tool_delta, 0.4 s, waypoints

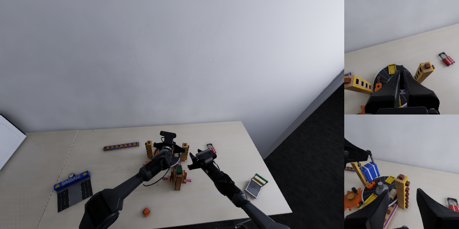R 144 721 399, -40 38 84, 90 1 43, 45. L 13 696 449, 17 60 78, 98 -1 -21, 7. Camera 971, 2 72 69, 100 -2 0

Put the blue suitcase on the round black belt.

R476532503488477513499 L504481569506501495493
